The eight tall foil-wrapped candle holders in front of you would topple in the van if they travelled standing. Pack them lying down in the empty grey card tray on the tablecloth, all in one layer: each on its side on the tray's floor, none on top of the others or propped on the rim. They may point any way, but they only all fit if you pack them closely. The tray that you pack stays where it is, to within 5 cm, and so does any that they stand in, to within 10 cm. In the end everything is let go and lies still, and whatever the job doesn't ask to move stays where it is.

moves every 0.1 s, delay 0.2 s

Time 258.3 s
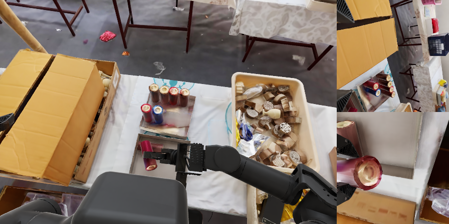C564 R477703301432570522427432488042e596643249 L391620318547559566582499443108e359619211

R499502500512487496490e497501505
R498501500512487496490
R498501499512486496490
R499502500512486496490
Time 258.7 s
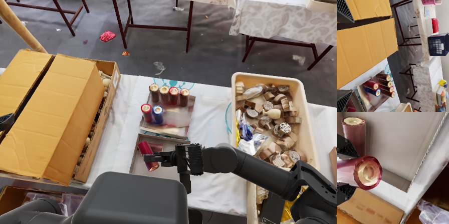C564 R477704300431570520429441462042e595642252 L391620318547559566582499443108e359619211

R499502500512486495490
R499502500512487494490
R498501500512486494490
R498501498511486494490
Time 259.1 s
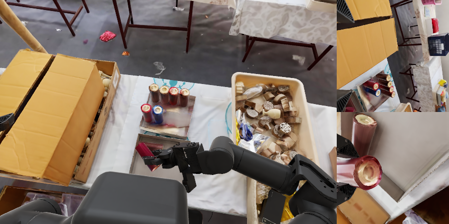C564 R477705299433571519435455439042e593640255 L391620318547559566582499443108e359619211

R499500499511486494490
R498500499511485494490
R498501500511485493490
R498501499510485493490
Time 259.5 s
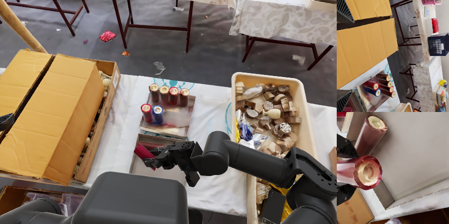C564 R477706299435574517447472420042e591638260 L391620318547559566582499443108e359619211

R499501499508484494490
R499501500508484494490
R500501501508484493490
R499501500508483493490
